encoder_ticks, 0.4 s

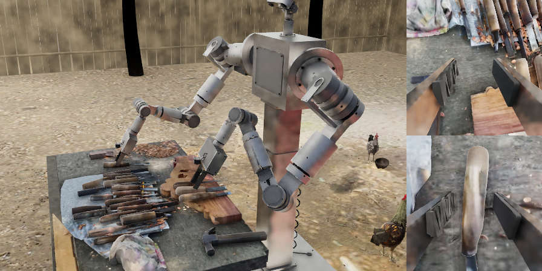R joints 130 -75 -91 -71 -4 84 18, 658 -363 33, 49 -8 -87, -15 -99 0, 47. L joints 50 73 -41 -118 -15 119 -56, 469 291 185, 50 -8 -86, -17 -99 0, 42. Camera 946 1674 908, -32 -88 -34, -94 34 0
3526,1193,1008,1244,2002,3003,2252,47,2622,2878,1580,708,1882,3404,1407,42

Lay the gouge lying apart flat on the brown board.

3520,1193,1007,1255,2003,2988,2255,39,2622,2878,1580,708,1882,3404,1407,40
